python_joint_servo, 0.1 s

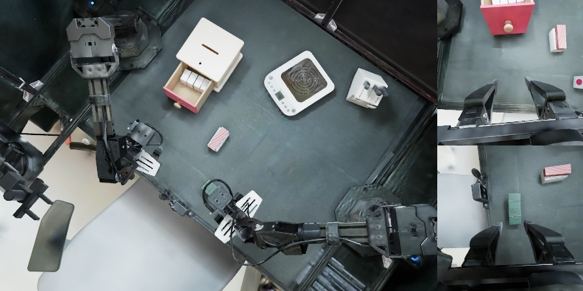R joints 41 6 22 -32 42 68, -232 -96 97, 3 51 -86, 100 -8 -2, 42. L joints -48 27 -3 19 97 -148, -222 185 81, 59 8 -80, 10 -99 -2, 56. Camera -243 -85 1218, 12 9 -99, 61 -79 0
right.servo_j([0.711, 0.106, 0.392, -0.562, 0.738, 1.179])
right.gripper.move(0.042)
left.servo_j([-0.846, 0.468, -0.052, 0.332, 1.699, -2.577])
left.gripper.move(0.056)

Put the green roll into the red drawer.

right.servo_j([0.708, 0.110, 0.402, -0.566, 0.736, 1.186])
right.gripper.move(0.043)
